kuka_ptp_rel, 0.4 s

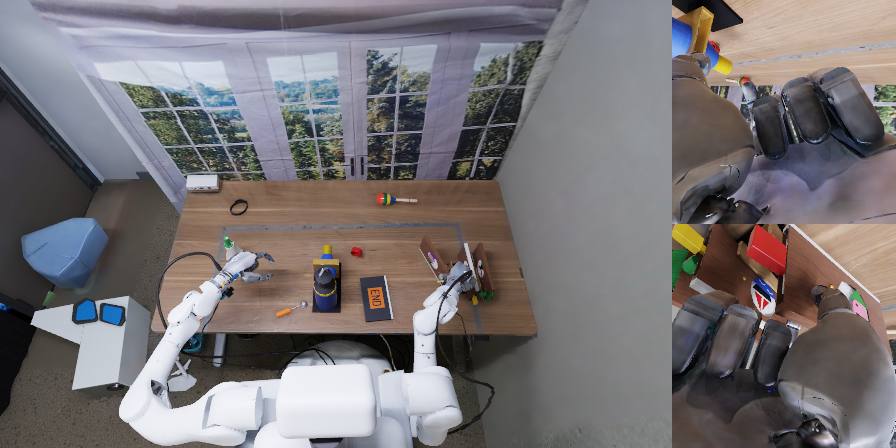R joints -72 -3 9 -132 -88 -46 49, 448 -436 137, 32 12 -94, -32 95 1, 10, tips -39 -159 223, -38 -176 223, -17 -149 123, 4 -150 118, 19 -160 112. L joints 69 66 6 -102 2 -22 -5, 498 204 177, 6 -61 -79, 100 1 7, 37, tips -70 137 224, -71 186 225, -35 144 125, -13 145 122, 3 153 113. Camera -113 -18 1442, 53 -2 -85, -7 -100 -2

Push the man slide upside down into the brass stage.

R: PTP_REL {A1 -4.92, A2 -9.69, A3 6.12, A4 0.79, A5 25.58, A6 24.54, A7 -4.59}
R: GRIP(0.0)
L: PTP_REL {A1 -17.85, A2 -10.29, A3 15.16, A4 -0.37, A5 7.14, A6 9.95, A7 -9.58}
L: GRIP(36.1)
